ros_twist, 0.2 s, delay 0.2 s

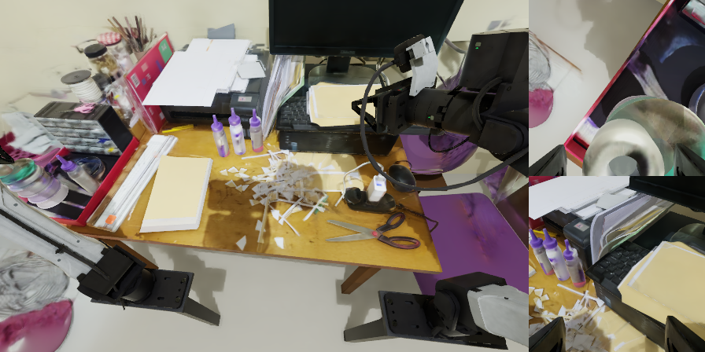R 320 -149 284, 71 60 -36, 64 -77 -1, 63. L 211 724 156, 34 24 -91, 58 -82 0, 65. Camera -83 0 562, 59 10 -80, 10 -99 -5

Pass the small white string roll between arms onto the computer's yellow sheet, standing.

right_twist: {linear: {x: 0.000, y: 0.000, z: 0.000}, angular: {x: 0.00, y: 0.00, z: 0.00}}
right_gripper: {position: 0.064}
left_twist: {linear: {x: 0.000, y: -0.002, z: -0.001}, angular: {x: 0.00, y: 0.00, z: 0.00}}
left_gripper: {position: 0.066}
